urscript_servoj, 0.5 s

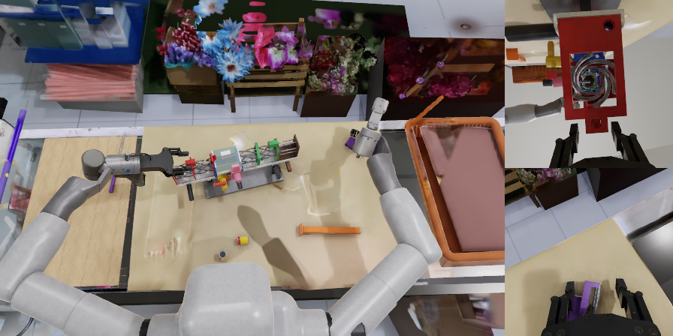R joints 77 52 -81 -64 120 38 -49, 633 -461 42, 54 -29 -79, -43 -90 4, 51. L joints -113 64 124 -85 97 0 57, 479 153 194, 20 -90 -38, 98 22 0, 43. Camera 41 -40 1125, 40 -1 -92, -3 -100 -1
servoj([1.3452, 0.9157, -1.4153, -1.1195, 2.1011, 0.6558, -0.8609]) # right
rq_move(74) # right
servoj([-1.9747, 1.1091, 2.1688, -1.4887, 1.6986, 0.0059, 0.9947]) # left
rq_move(105) # left

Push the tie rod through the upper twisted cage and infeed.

servoj([1.3388, 0.7994, -1.3753, -1.0512, 2.2244, 0.4855, -1.1264]) # right
rq_move(73) # right
